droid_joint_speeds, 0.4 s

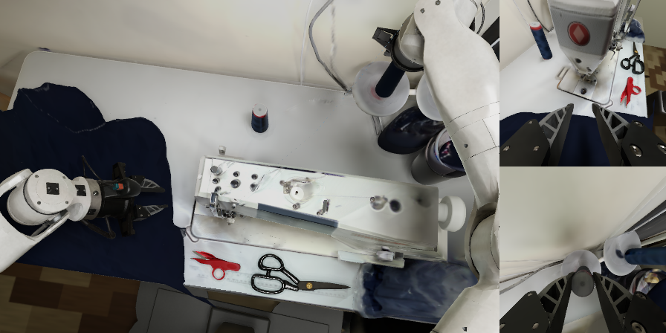R joints 7 -58 -8 -55 153 45 -65, 631 -263 265, 36 -12 -92, -31 -95 0, 31. L joints 107 -11 -80 -117 -36 19 -39, 320 192 116, 23 -63 -74, -94 -34 0, 31. Camera 164 -26 985, 28 4 -96, 14 -99 0

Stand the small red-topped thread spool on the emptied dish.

[-0.06, -0.05, -0.01, 0.07, -0.08, -0.01, 0.09, 0.34, 0.00, 0.00, 0.00, 0.00, 0.00, 0.00, 0.00, 0.62]
